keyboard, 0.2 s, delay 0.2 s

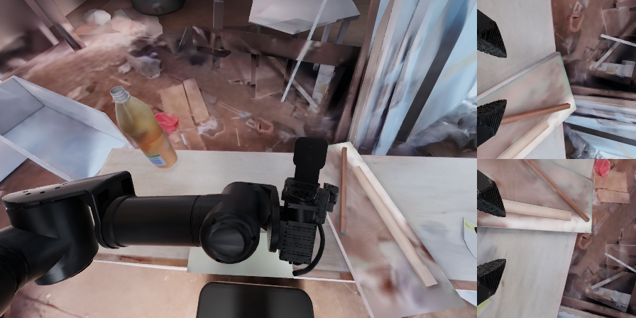R 473 400 86, -16 74 65, 97 0 24, 56. L 171 447 211, 41 69 60, 90 -23 -36, 56. Camera 560, -5 83 55, 100 6 0

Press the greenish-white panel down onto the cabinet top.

L> a9 r4 s4
